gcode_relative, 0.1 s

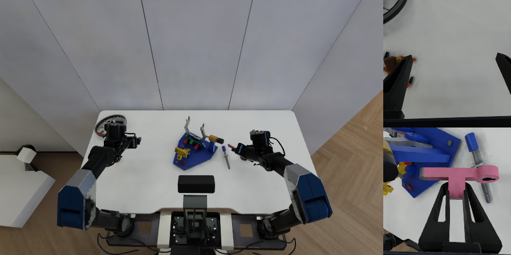R 306 -183 118, 50 51 -70, -9 -78 -62, 16. L 331 307 174, 70 0 -71, 1 -100 1, 95. Camera -139 4 951, 57 2 -82, 2 -100 -1

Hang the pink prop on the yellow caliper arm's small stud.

T1 G91 G1 X-2.8 Y8.4 Z-3.2 A-1.5 B-2.0 C2.8 S0.0
T2 G91 G1 X0.0 Y0.0 Z0.0 A0.0 B0.0 C0.0 S96.6
